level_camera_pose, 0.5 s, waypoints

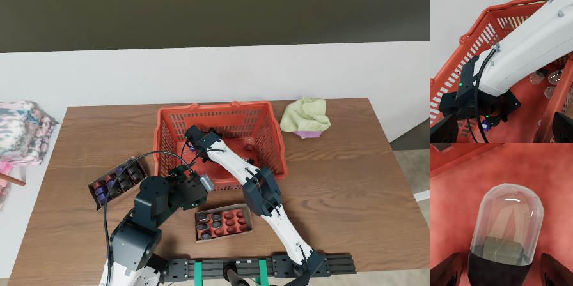R -13 892 407, 10 94 33, 93 3 -36, 59. L -41 585 202, 56 43 71, 55 45 -71, 72. Camera 916, 0 89 46, 100 0 0
R497723352510594533593503464059 L490646300556543571555545429072

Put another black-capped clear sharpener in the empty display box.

R497722353510593535593504464059 L490646300556542571555545430072
